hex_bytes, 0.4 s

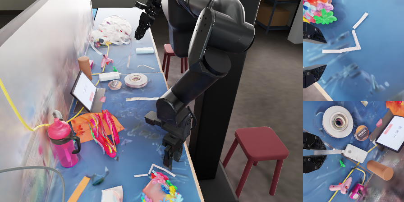R -90 558 1495, -47 86 -18, -62 -18 76, 10. L 87 756 623, 0 100 0, 62 0 78, 47. Camera 815, 0 58 81, 100 0 0

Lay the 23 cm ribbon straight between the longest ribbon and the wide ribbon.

9EF6F68E57FA8FC90CF5280080080080080080087E
